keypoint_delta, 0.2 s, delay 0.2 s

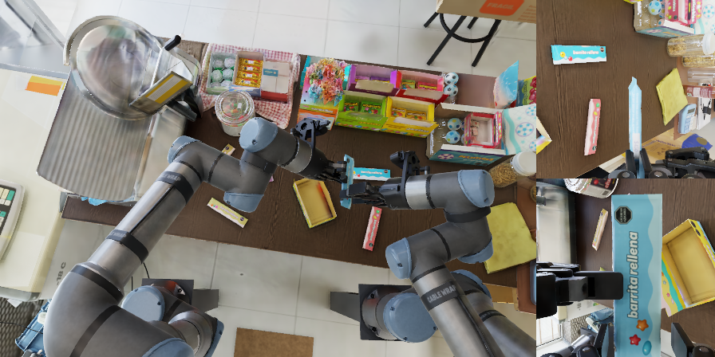R 196 940 223, -70 71 11, 70 71 -10, 56. L 178 929 269, 70 71 -11, 70 -71 -10, 8. Camera 1203, -1 96 28, 100 1 0

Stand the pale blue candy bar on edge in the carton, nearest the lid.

R537454494496497501502504500 L500500500495506501505495499
